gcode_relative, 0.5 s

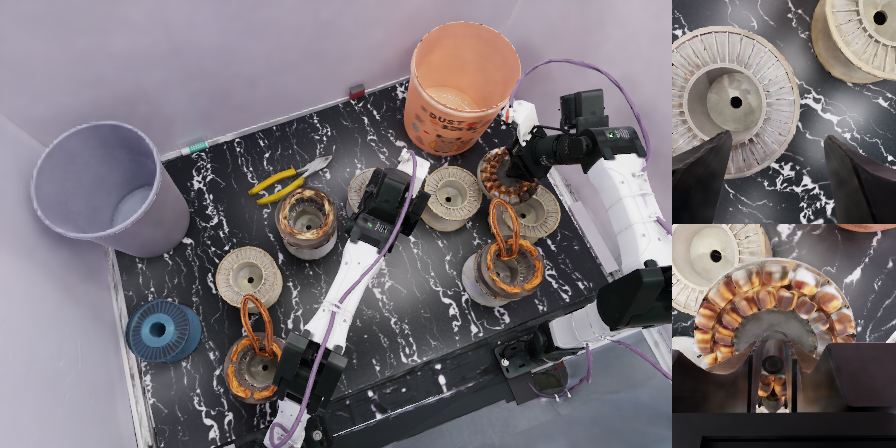R 377 -351 190, 46 32 -83, 55 -84 -1, 16. L 395 -89 137, 46 -52 -72, -75 -66 0, 73. Camera 122 145 1045, 29 -11 -95, -33 -94 0

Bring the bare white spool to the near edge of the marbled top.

T1 G91 G1 X0.5 Y-0.3 Z0.5 A0.0 B0.1 C0.1 S0.0
T2 G91 G1 X6.7 Y-10.4 Z-4.3 A-0.5 B-0.4 C-1.9 S73.2
